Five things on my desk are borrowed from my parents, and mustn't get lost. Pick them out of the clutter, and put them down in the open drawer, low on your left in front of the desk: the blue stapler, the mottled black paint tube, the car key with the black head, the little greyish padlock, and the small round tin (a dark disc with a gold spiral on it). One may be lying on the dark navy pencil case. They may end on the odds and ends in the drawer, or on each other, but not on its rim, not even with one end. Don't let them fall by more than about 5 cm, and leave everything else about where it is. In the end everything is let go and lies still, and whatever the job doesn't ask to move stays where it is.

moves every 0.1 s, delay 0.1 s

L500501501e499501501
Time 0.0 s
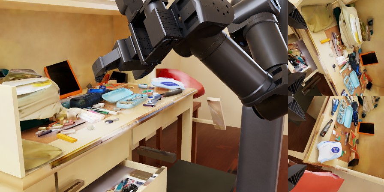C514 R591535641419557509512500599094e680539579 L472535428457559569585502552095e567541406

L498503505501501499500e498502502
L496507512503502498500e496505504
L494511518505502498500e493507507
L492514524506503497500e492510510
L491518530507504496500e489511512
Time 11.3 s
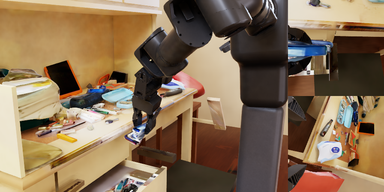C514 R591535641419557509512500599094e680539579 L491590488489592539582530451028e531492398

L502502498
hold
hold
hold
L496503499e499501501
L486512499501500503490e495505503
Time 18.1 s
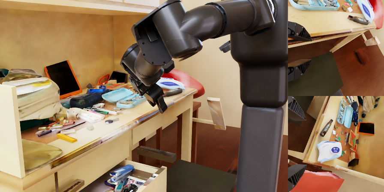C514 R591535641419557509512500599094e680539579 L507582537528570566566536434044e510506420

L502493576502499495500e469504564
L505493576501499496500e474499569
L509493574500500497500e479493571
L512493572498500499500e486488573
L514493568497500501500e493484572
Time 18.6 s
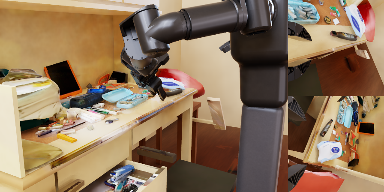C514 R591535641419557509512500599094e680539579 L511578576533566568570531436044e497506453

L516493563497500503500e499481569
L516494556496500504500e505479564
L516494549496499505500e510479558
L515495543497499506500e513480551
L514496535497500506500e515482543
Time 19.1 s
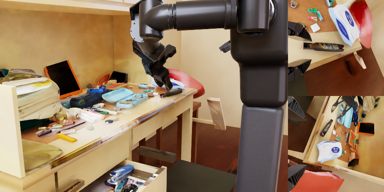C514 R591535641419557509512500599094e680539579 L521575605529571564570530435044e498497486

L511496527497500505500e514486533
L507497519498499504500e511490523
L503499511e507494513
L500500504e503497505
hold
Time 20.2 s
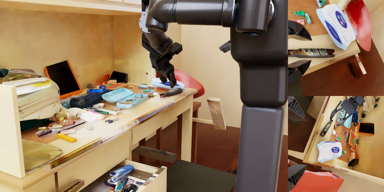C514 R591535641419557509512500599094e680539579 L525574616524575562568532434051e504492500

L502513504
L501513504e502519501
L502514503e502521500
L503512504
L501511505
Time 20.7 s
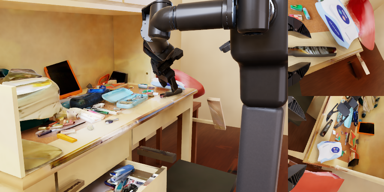C514 R591535641419557509512500599094e680539579 L526581618524575562568533434058e506499502

L503510505
L503510503
L501508501e502514499
L501506501e502514498
L501503502
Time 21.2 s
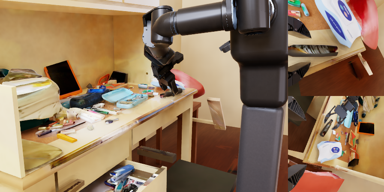C514 R591535641419557509512500599094e680539579 L527585620524575562568533434058e508504504

L499502501
L500501501500499500460
L501500501500499500460
L502500501500500500460
L502499500500500500469
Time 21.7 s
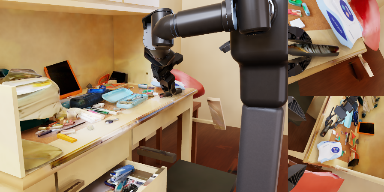C514 R591535641419557509512500599094e680539579 L526586620523575562569533435032e508506503

L502499500500500500470
L501500500500500500470e500504498
Le500505498
L499494498
L498488497
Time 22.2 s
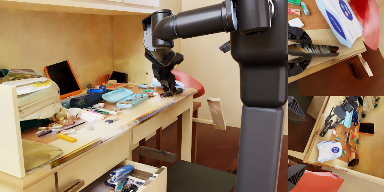C514 R591535641419557509512500599094e680539579 L527586620524575562569532435032e508506503

L498489499
L499489499
L499488497
L497489498e496503493
L498489498e496504493
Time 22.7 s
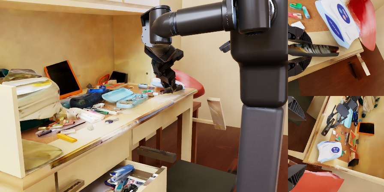C514 R591535641419557509512500599094e680539579 L526581619523575562569533435032e506504501

L500488497
L500489499
L498494500
hold
hold
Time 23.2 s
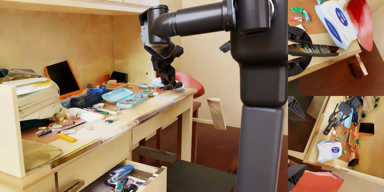C514 R591535641419557509512500599094e680539579 L526577618524575562569532435032e505503499

hold
hold
hold
hold
hold
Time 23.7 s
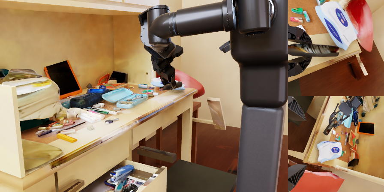C514 R591535641419557509512500599094e680539579 L526577618523575562569533435032e504504498

L498501498e499502497
L492500492501500498490e495503490
L484500484501501495490e491504480
L476500475501501494490e488505471
L469500466502500493490e486507462
L466498456503501492490e486507452
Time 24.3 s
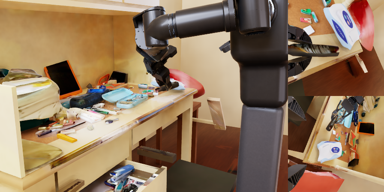C514 R591535641419557509512500599094e680539579 L519577610530572563570529434032e501505489

L463498446503501492490e488507445
L463498436503502493490e492507440
L466498427503503494490e497505435
L469497418502503495490e502503432
L474497412502504496490e509500431
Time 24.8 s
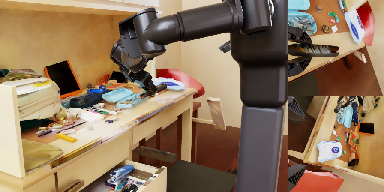C514 R591535641419557509512500599094e680539579 L501575578541565564570523432032e497508460

L479496407501504498490e515498431
L486497404500504499490e520495434
L494495406500505500490e525491438
L500496409499505501490e528489445
L505495415498505502490e529488451
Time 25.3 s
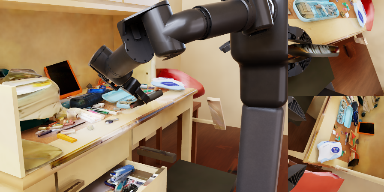C514 R591535641419557509512500599094e680539579 L493573529549563560563522426032e505506427

L508495422497505502490e529487458
L510495433497504502490e527487467
L510496446497503502490e523489474
L509497461498503501490e517492482
L506498478e510495491
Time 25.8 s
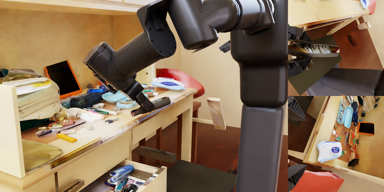C514 R591535641419557509512500599094e680539579 L497571494551568553557520420032e518500408

L503500492e504498496
L501501498
hold
hold
hold
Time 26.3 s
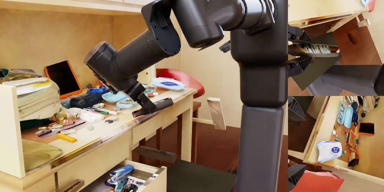C514 R591535641419557509512500599094e680539579 L498571490551568552556520419032e520499406

L496505498499498500490e500501500
L483518493498493501490e499504501
L467536483497486503490e498507503
L457552471495482505490e497511504
L454563457492480505490e498514505
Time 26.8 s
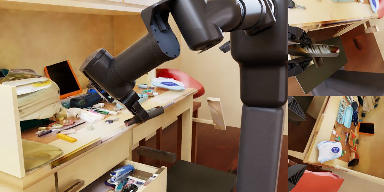C514 R591535641419557509512500599094e680539579 L488580486541572557566520427032e520501407

L456565447491479506490e499516505
L463562440491481507490e501516504
L472554440491484506490e501515503
L482542449492488505490e502513503
L490525467495493503490e502508501
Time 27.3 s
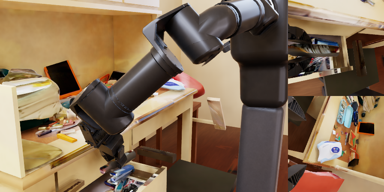C514 R591535641419557509512500599094e680539579 L469610460513583555583521449032e520508409

L497510487498497501490e501503501
L498502499
hold
hold
hold
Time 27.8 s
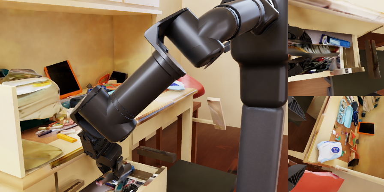C514 R591535641419557509512500599094e680539579 L467614454509585552585521452032e520510409

L499505500
L498510501
L499513502
L499513501
L499508500
L500507500
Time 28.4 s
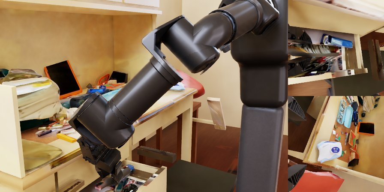C514 R591535641419557509512500599094e680539579 L466618455509585552585521452032e518514412

L499508500
L500508501
L500506500
L500503500500500500522
L501502500500500500522
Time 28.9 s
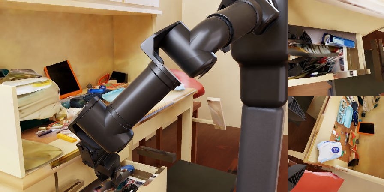C514 R591535641419557509512500599094e680539579 L466621455509585552585521452032e518516414

L501501501500500500520
L501501500500500500509
hold
hold
hold
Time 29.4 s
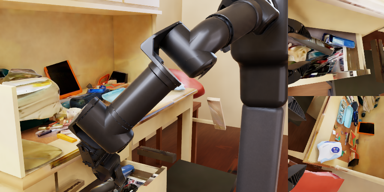C514 R591535641419557509512500599094e680539579 L466621455509585553585521452052e518516414

hold
L501494499
L502488499
L502488499
L502487501
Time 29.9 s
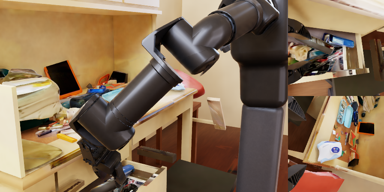C514 R591535641419557509512500599094e680539579 L466619454508585552585521452053e518514412

L502486501
L501487501
L500492502
L499497502
L498498502
